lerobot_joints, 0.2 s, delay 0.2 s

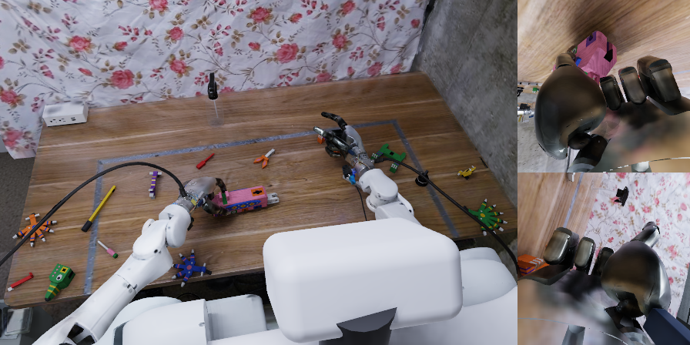R joints -46 -30 -22 -73 37 14 -2, 685 -195 159, 52 82 25, -83 41 37, 95, tips -10 -119 240, -14 -235 238, 9 -149 145, 31 -152 139, 49 -153 126. L joints 52 53 34 -115 25 19 -10, 517 114 51, 6 -50 -86, 99 12 0, 51, tips -37 142 229, -37 205 226, -17 158 128, 3 162 122, 21 171 111. Camera -174 120 1060, 61 -9 -78, -15 -99 0
{"right_j1.pos": -46.2, "right_j2.pos": -29.9, "right_j3.pos": -22.0, "right_j4.pos": -73.4, "right_j5.pos": 36.7, "right_j6.pos": 14.1, "right_j7.pos": -1.8, "right_grip.pos": 100, "right_thumb_x.pos": -10.0, "right_thumb_y.pos": -119.0, "right_thumb_z.pos": 240.2, "right_index_x.pos": -13.9, "right_index_y.pos": -234.5, "right_index_z.pos": 237.9, "right_middle_x.pos": 9.1, "right_middle_y.pos": -149.4, "right_middle_z.pos": 144.8, "right_ring_x.pos": 30.7, "right_ring_y.pos": -152.3, "right_ring_z.pos": 138.6, "right_little_x.pos": 49.4, "right_little_y.pos": -152.8, "right_little_z.pos": 126.1, "left_j1.pos": 52.3, "left_j2.pos": 53.4, "left_j3.pos": 34.4, "left_j4.pos": -115.3, "left_j5.pos": 24.7, "left_j6.pos": 19.4, "left_j7.pos": -9.8, "left_grip.pos": 53, "left_thumb_x.pos": -36.6, "left_thumb_y.pos": 142.3, "left_thumb_z.pos": 228.5, "left_index_x.pos": -37.0, "left_index_y.pos": 205.4, "left_index_z.pos": 226.3, "left_middle_x.pos": -17.0, "left_middle_y.pos": 158.5, "left_middle_z.pos": 127.7, "left_ring_x.pos": 3.2, "left_ring_y.pos": 162.1, "left_ring_z.pos": 122.0, "left_little_x.pos": 20.6, "left_little_y.pos": 171.1, "left_little_z.pos": 110.9}

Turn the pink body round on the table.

{"right_j1.pos": -46.2, "right_j2.pos": -29.9, "right_j3.pos": -22.0, "right_j4.pos": -73.4, "right_j5.pos": 36.7, "right_j6.pos": 14.1, "right_j7.pos": -1.8, "right_grip.pos": 100, "right_thumb_x.pos": -10.0, "right_thumb_y.pos": -119.0, "right_thumb_z.pos": 240.2, "right_index_x.pos": -13.9, "right_index_y.pos": -234.5, "right_index_z.pos": 237.9, "right_middle_x.pos": 9.1, "right_middle_y.pos": -149.4, "right_middle_z.pos": 144.8, "right_ring_x.pos": 30.7, "right_ring_y.pos": -152.3, "right_ring_z.pos": 138.6, "right_little_x.pos": 49.4, "right_little_y.pos": -152.8, "right_little_z.pos": 126.1, "left_j1.pos": 52.1, "left_j2.pos": 52.7, "left_j3.pos": 35.3, "left_j4.pos": -112.8, "left_j5.pos": 25.2, "left_j6.pos": 17.7, "left_j7.pos": -8.5, "left_grip.pos": 4, "left_thumb_x.pos": -36.6, "left_thumb_y.pos": 142.2, "left_thumb_z.pos": 228.5, "left_index_x.pos": -37.0, "left_index_y.pos": 205.4, "left_index_z.pos": 226.3, "left_middle_x.pos": -17.0, "left_middle_y.pos": 158.5, "left_middle_z.pos": 127.7, "left_ring_x.pos": 3.2, "left_ring_y.pos": 162.1, "left_ring_z.pos": 122.0, "left_little_x.pos": 20.6, "left_little_y.pos": 171.1, "left_little_z.pos": 110.9}
